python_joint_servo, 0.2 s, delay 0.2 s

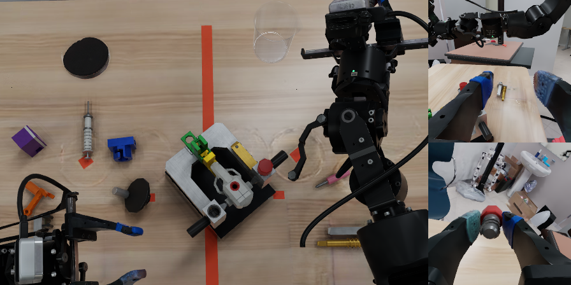R joints 33 18 -25 59 -1 -22 -13, 512 -231 235, 96 -25 -12, -17 -87 46, 21. L joints -18 -58 68 80 -10 -35 -75, 184 79 234, 8 -97 22, -100 -8 0, 39. Camera 129 -4 816, 30 -1 -95, -4 -100 0
right.servo_j([0.581, 0.322, -0.444, 1.030, -0.021, -0.385, -0.222])
right.gripper.move(0.021)
left.servo_j([-0.314, -1.016, 1.178, 1.393, -0.172, -0.619, -1.306])
left.gripper.move(0.039)

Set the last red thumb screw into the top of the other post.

right.servo_j([0.544, 0.413, -0.470, 1.128, -0.085, -0.356, -0.022])
right.gripper.move(0.000)
left.servo_j([-0.332, -1.023, 1.199, 1.384, -0.181, -0.618, -1.318])
